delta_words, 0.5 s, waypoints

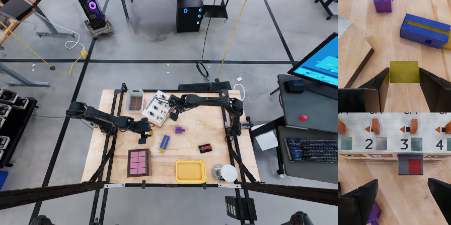R 46 930 419, -32 93 17, 46 0 89, 67. L -128 977 269, 60 80 -1, -2 0 -100, 35. Camera 1054, 0 91 40, 100 0 0

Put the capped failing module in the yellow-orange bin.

R left 3 down 6 away 22 tipnear 1 cw 2 tipright 1 open 1 L right 0 tipaway 0 close 14
